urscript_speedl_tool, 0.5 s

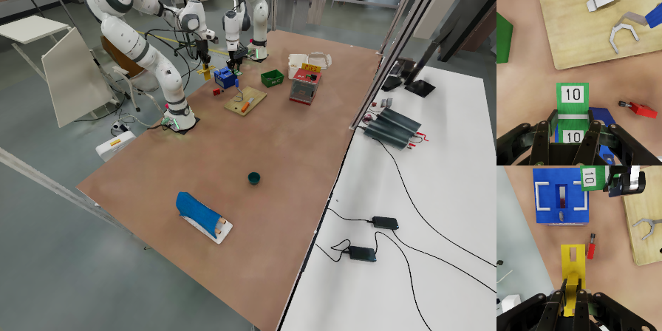R -303 680 1336, 0 100 -1, 66 0 -75, 17. L -106 759 1411, 0 100 1, -72 1 -69, 49. Camera 891, -1 81 58, 100 2 0

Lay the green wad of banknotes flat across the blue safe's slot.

speedl(in_tool([-0.029, 0.004, 0.000, 0.00, 0.00, 0.00]), a=5) # right
rq_move(254) # right
speedl(in_tool([-0.103, 0.015, -0.013, -0.01, 0.01, 0.06]), a=5) # left
rq_move(141) # left
